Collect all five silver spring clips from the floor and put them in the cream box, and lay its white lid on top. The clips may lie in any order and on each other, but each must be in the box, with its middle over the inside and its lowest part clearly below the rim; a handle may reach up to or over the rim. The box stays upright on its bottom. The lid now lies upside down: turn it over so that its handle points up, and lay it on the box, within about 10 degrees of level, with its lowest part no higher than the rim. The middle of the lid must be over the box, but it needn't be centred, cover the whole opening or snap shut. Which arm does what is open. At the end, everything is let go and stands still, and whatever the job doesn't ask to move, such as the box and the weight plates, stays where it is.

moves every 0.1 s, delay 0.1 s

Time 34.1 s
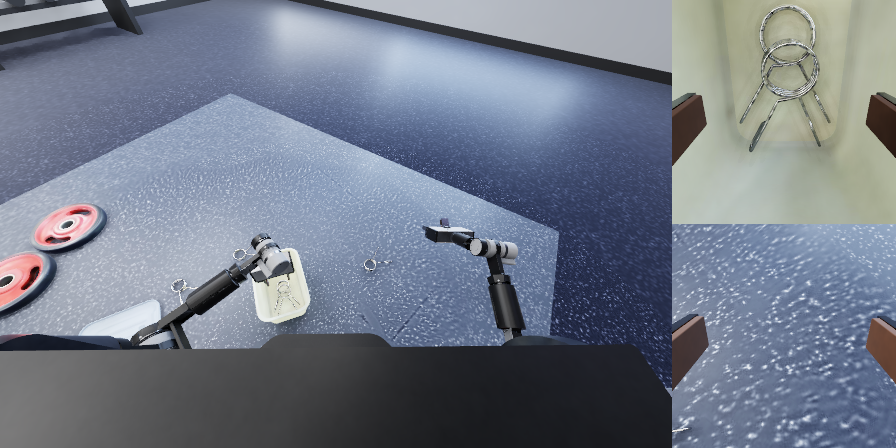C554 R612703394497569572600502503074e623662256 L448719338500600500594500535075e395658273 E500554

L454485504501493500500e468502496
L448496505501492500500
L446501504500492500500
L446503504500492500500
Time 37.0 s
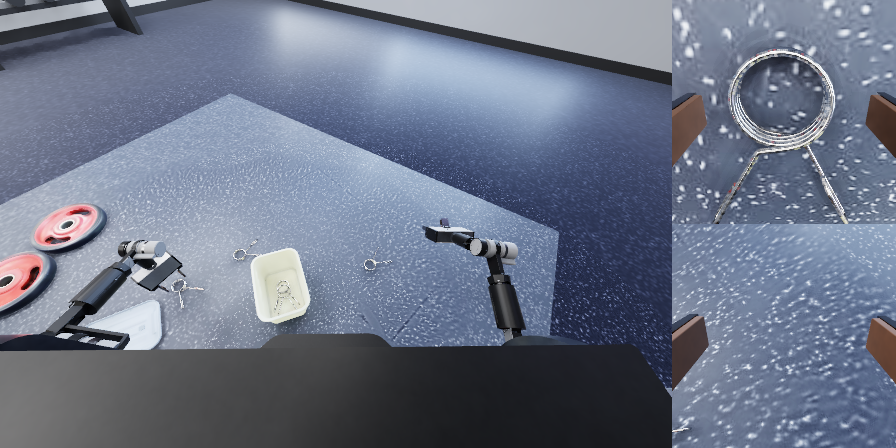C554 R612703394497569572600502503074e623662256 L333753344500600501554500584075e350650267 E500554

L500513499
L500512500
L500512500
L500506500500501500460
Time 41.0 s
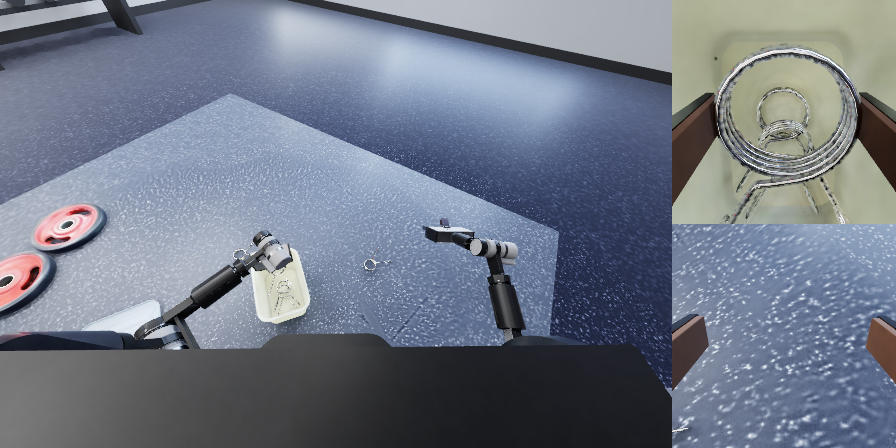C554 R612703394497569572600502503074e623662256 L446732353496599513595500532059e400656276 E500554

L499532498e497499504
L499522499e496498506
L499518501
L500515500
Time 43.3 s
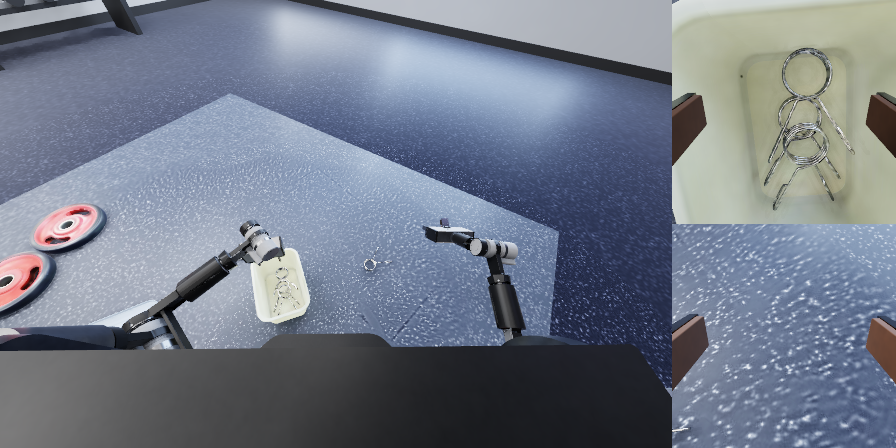C554 R612703394497569572600502503074e623662256 L436716358499599515598499517075e387654280 E500554

L453497524503518500500
L452501524503518500500
L452503524503519500500
L453510522502520500500
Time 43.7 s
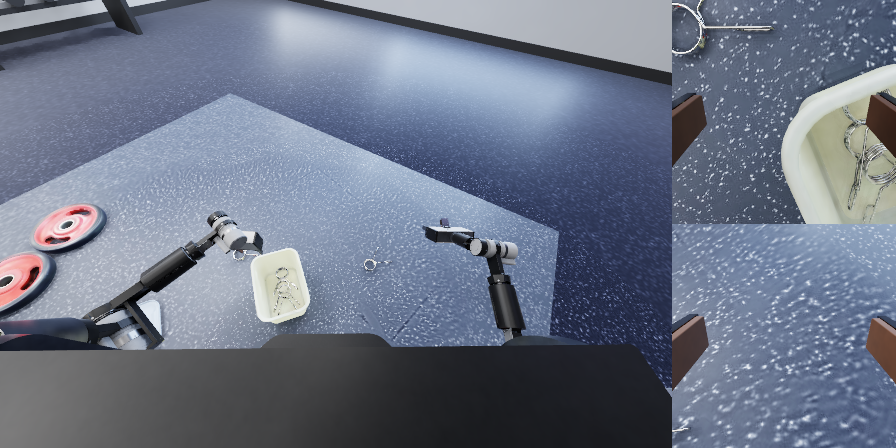C554 R612703394497569572600502503074e623662256 L415716368505598519599498487075e367649284 E500554

L454516522502520500500
L458524520503518500500
L463532518503517500500
L468538515502518500500
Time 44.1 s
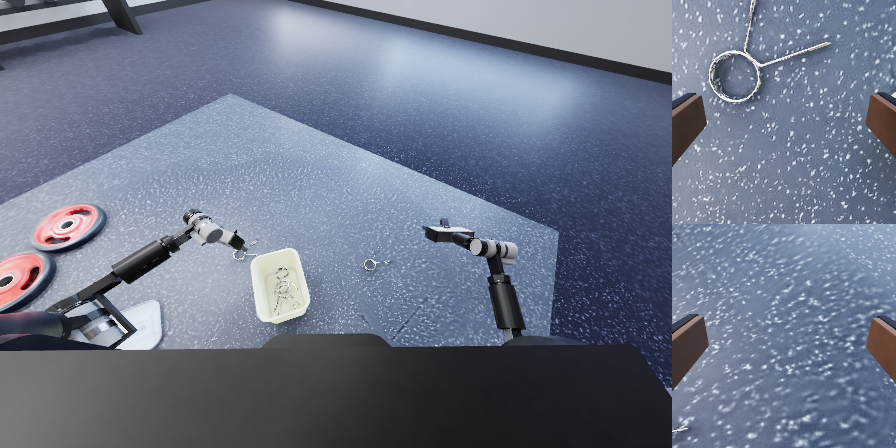C554 R612703394497569572600502503074e623662256 L397727377512597521590498457075e355643286 E500554

L472540514502519500500
L481540512501512500500
L490540510500504500500
L499530507
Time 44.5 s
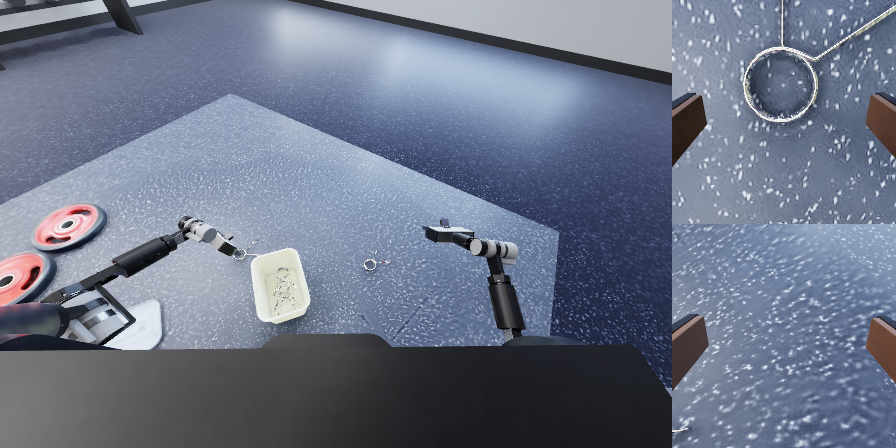C554 R612703394497569572600502503074e623662256 L389745383516597520580499440075e356640291 E500554

L503520504
L502510502
hold
hold
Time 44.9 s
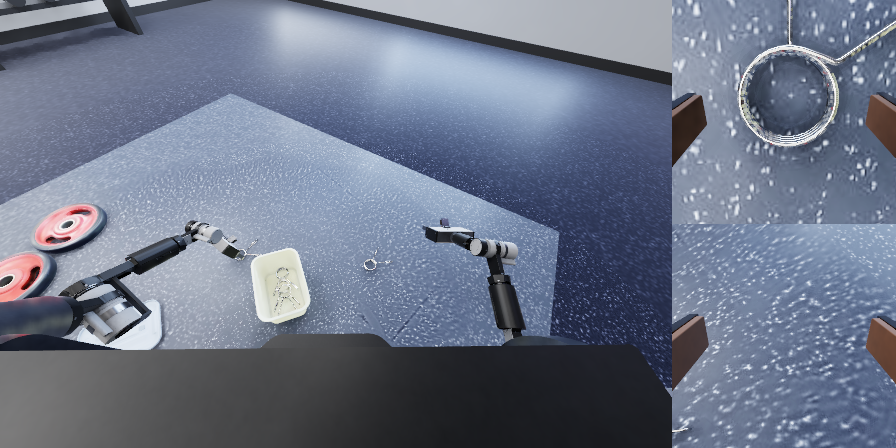C554 R612703394497569572600502503074e623662256 L389750384516597520580499440075e361640295 E500554

hold
L501505500
L502511499501501500500
L502512501
L502513502
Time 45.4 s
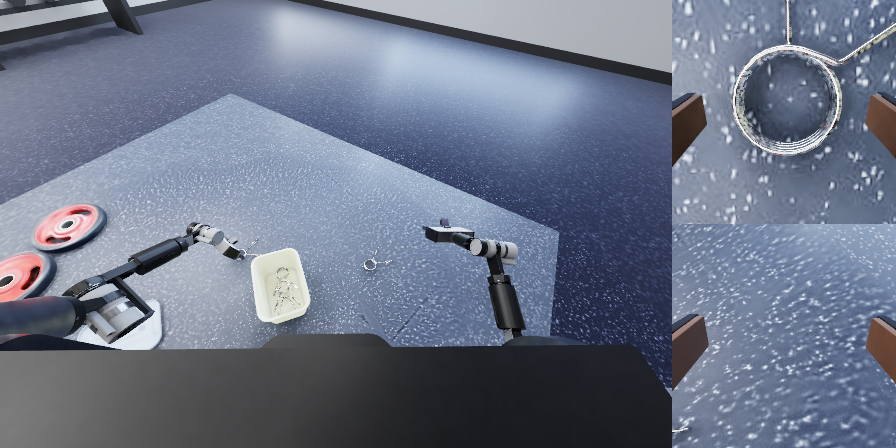C554 R612703394497569572600502503074e623662256 L390754384516596521580500440075e364640296 E500554

L503512503
L502511502
L501505501500500500460
L501501500500500500460
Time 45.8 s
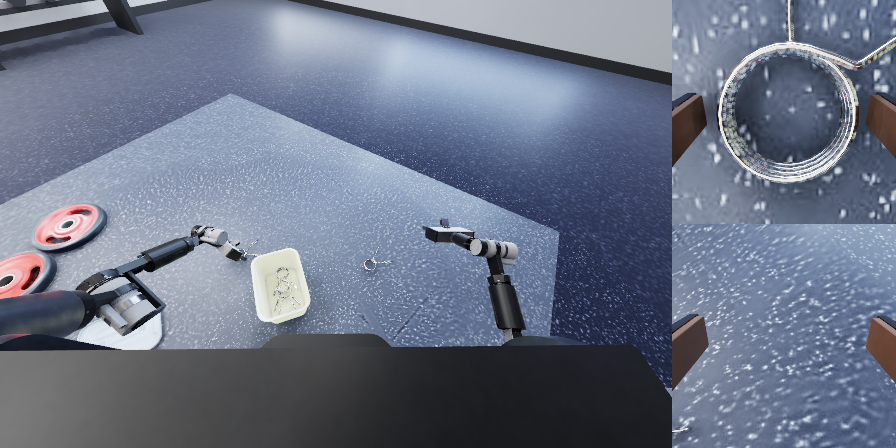C554 R612703394497569572600502503074e623662256 L391758385516596521580500440059e369639299 E500554

L501500500500500500460
L500500500500500500460
L500501500500499500460
hold
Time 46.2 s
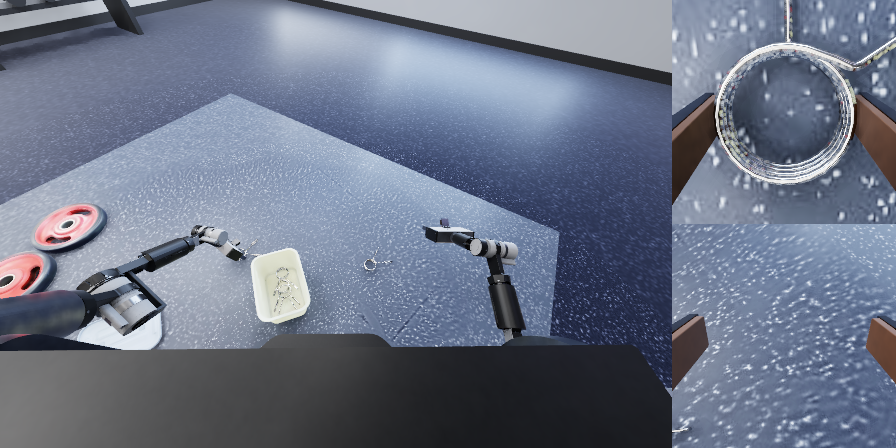C554 R612703394497569572600502503074e623662256 L391758385516596521580500440059e368639298 E500554

hold
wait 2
L500488500
L501475499
L505466493499495500490
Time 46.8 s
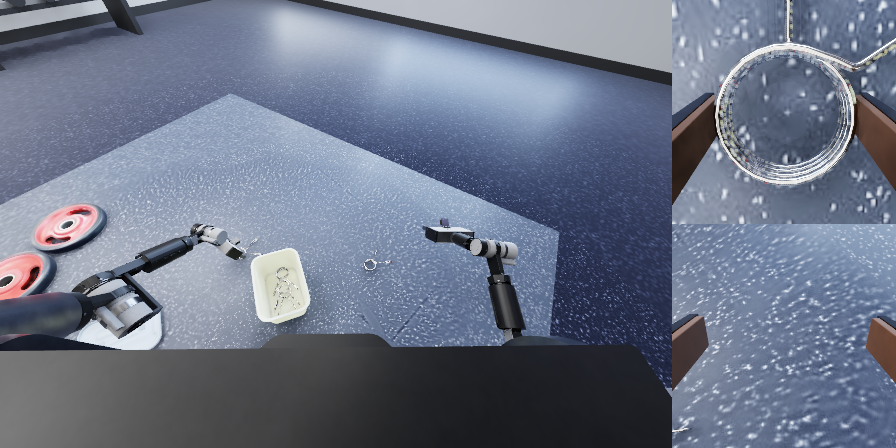C554 R612703394497569572600502503074e623662256 L392750384516597521581499442059e363641294 E500554

L511459488499489500490
L516459484499485501490
L519460481498483500490
L520460482499484499490
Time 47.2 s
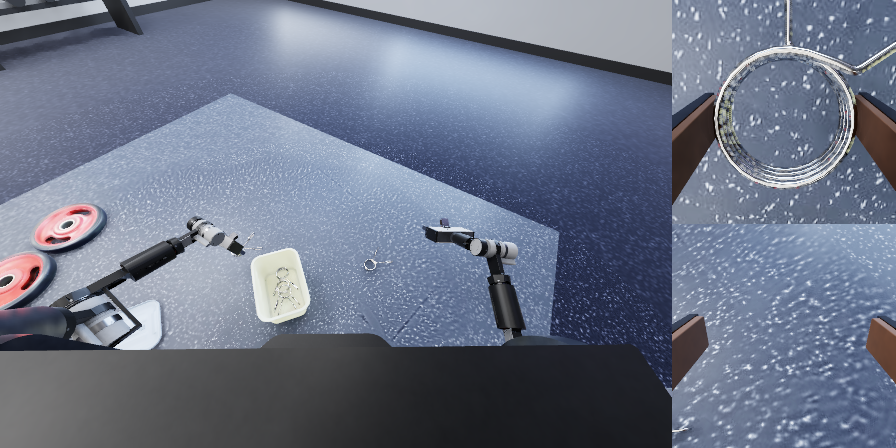C554 R612703394497569572600502503074e623662256 L398734378511597521592498460059e357644287 E500554

L520460482499483500490
L524463478498482500490
L527466476499482500490e521516487
L530472473499482500490e529518485
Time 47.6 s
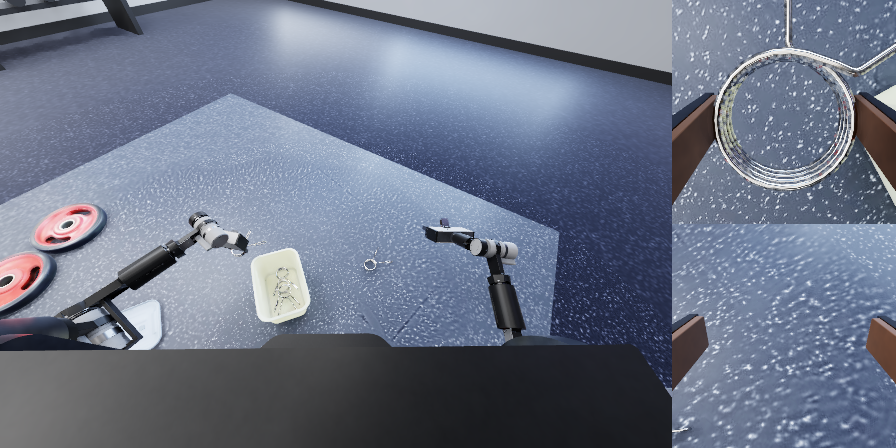C554 R612703394497569572600502503074e623662256 L408717368504598521599499488059e362649281 E500554

L534477470498481499490
L536483469498482499490
L537489467498482499490
L537494466498482499490
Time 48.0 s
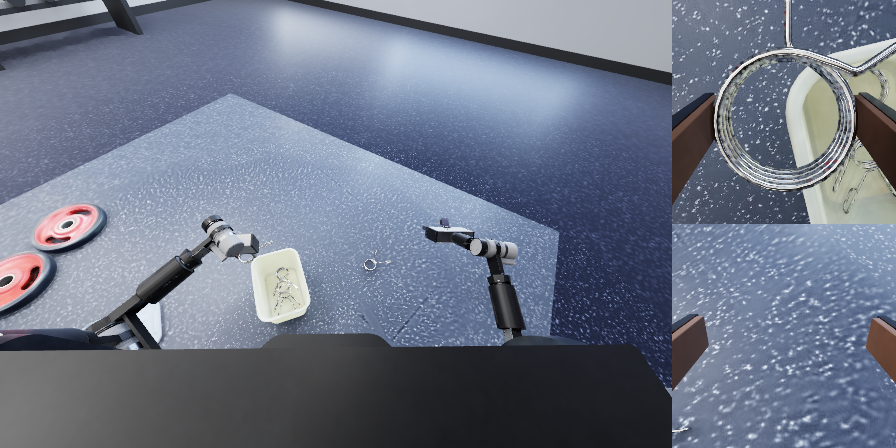C554 R612703394497569572600502503074e623662256 L423709354499598518598498518059e377656275 E500554

L538497466499483499490
L538497465498484500490
L538498464498484500490
L538500465498482499490e543507475
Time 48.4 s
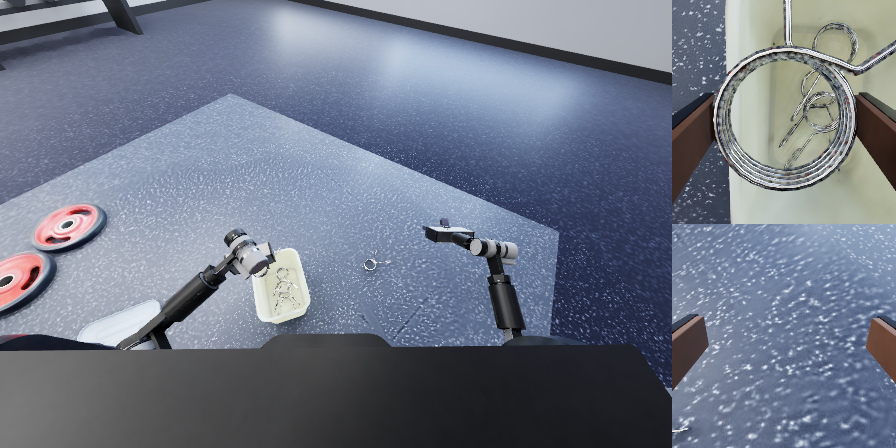C554 R612703394497569572600502503074e623662256 L439707339494599514590499544059e394660266 E500554

L537502465498482499490
L530517472499486500490
L523533478499491500490
L512543488499496500490e495503493
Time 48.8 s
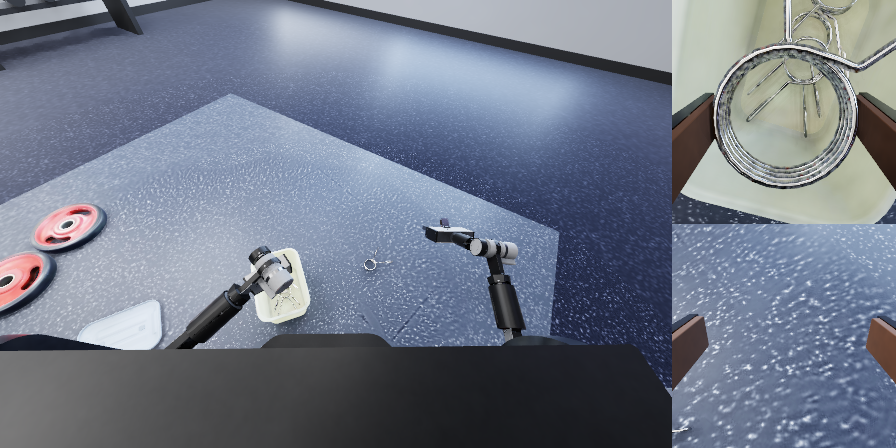C554 R612703394497569572600502503074e623662256 L453715327492599511578499562059e406662257 E500554

L503549496e485502502
L497544500
L498539499
L499529499
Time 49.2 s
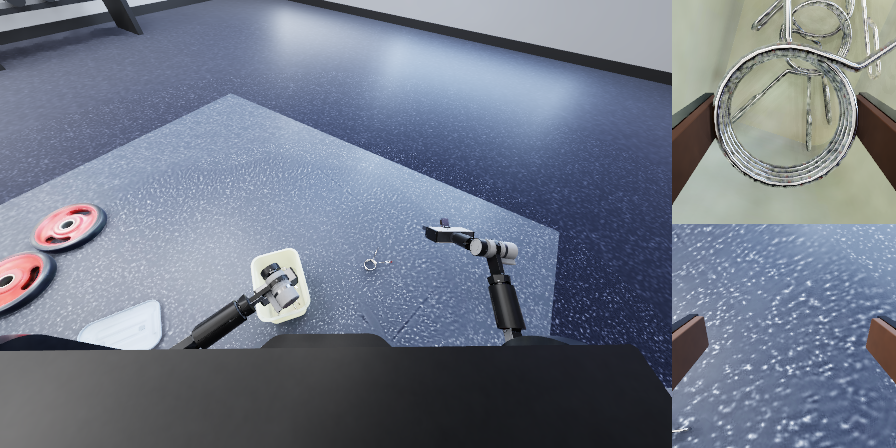C554 R612703394497569572600502503074e623662256 L454735326492599511578499562059e403663256 E500554

L499519499
L499515500e494499506
L499514500e493499508
L499508501500500500516
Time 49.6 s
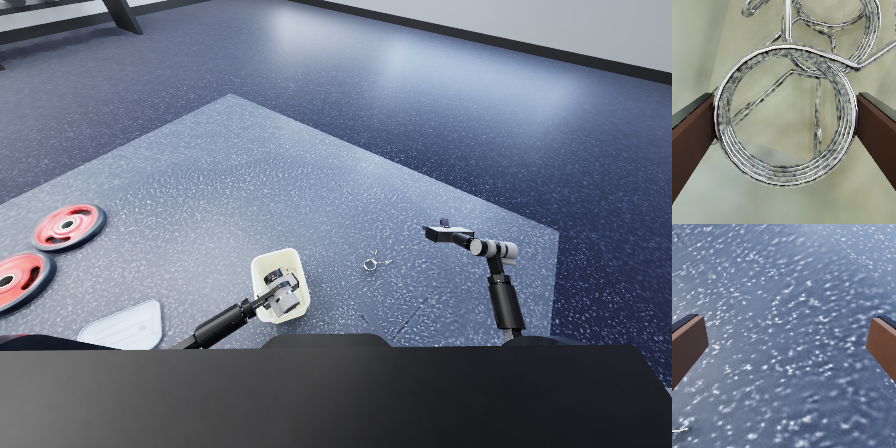C554 R612703394497569572600502503074e623662256 L454742326492599510578500563059e402663257 E500554

L499501501500500500516
L500500501500500500508
hold
hold
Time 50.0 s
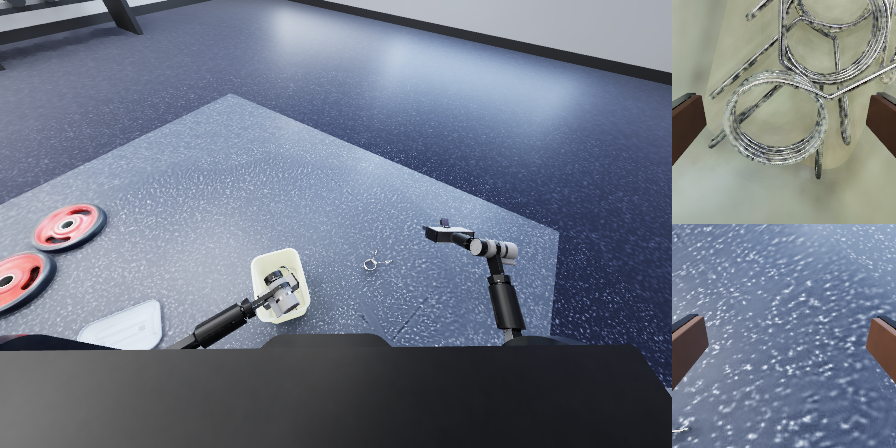C554 R612703394497569572600502503074e623662256 L453743326492599510578500562075e401663258 E500554

hold
hold
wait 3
R502505493497504502500 L500487500
R503509486495507503500 L500475500
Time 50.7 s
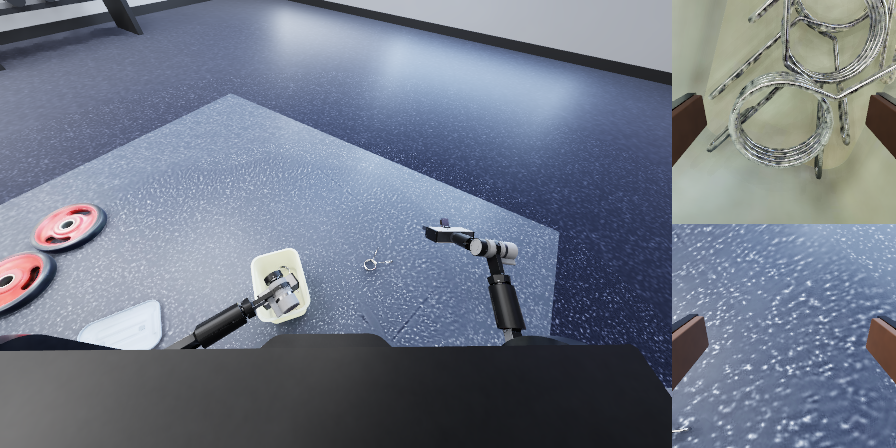C554 R613704393498571571600503500074e621663256 L453740326492599510578500563075e401663258 E500554

R504514478492512505500 L500463500
R506520470489516506500 L500452500
R506522468488517507500 L489455504500497499500
R506523466487518508500 L478460508500493499500
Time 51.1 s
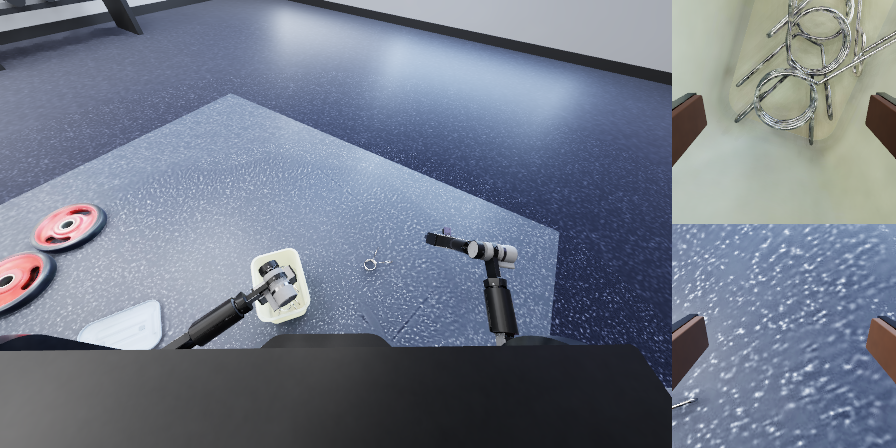C554 R616713381506581558597510476074e614663254 L451721326492599510577500564075e400663258 E500554

R506522466487518508500 L464477512500489499500
R506522466487518508500 L453493516500486498500
R506522466487518507500 L450498516499485498500
R506522466487518507500 L450499515499485498500
